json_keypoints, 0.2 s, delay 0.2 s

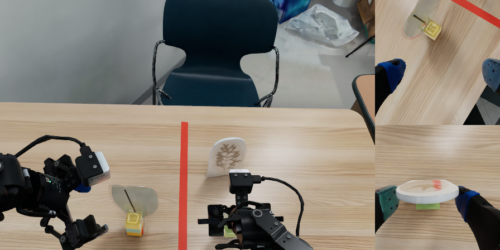R 296 -129 72, 50 1 -87, 3 -100 1, 56. L 249 143 207, 24 -44 -86, -89 -46 -1, 83. Camera -31 1 789, 63 -4 -77, -2 -100 3
{"right": {"points": [236.4, -130.1, 175.7, 294.9, -91.2, 71.2, 297.3, -167.4, 71.9]}, "left": {"points": [220.9, 196.5, 311.0, 203.5, 119.4, 206.9, 295.4, 167.1, 207.7]}}

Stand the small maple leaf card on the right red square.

{"right": {"points": [238.0, -131.7, 156.0, 300.4, -84.6, 51.2, 292.9, -188.2, 51.7]}, "left": {"points": [220.8, 196.4, 310.9, 203.5, 119.4, 206.8, 295.5, 167.3, 207.7]}}
